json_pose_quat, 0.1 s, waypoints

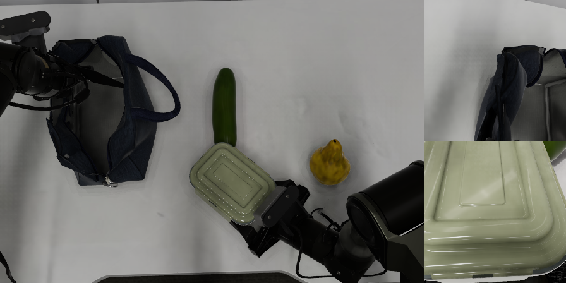R 259 -95 11, 54 63 -55, 76 -66 0, 84. L 435 227 149, 38 -5 -92, 10 -99 10, 11. Camera 11 -22 940, 37 0 -93, -1 -100 0
{"right": {"position": [0.259, -0.095, 0.011], "rotation": [0.198, -0.802, -0.365, -0.429], "gripper": 0.084}, "left": {"position": [0.435, 0.227, 0.149], "rotation": [0.038, 0.979, 0.061, 0.190], "gripper": 0.011}}

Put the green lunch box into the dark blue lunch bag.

{"right": {"position": [0.238, -0.114, 0.045], "rotation": [0.197, -0.804, -0.367, -0.424], "gripper": 0.044}, "left": {"position": [0.435, 0.233, 0.147], "rotation": [0.113, 0.972, 0.069, 0.194], "gripper": 0.000}}
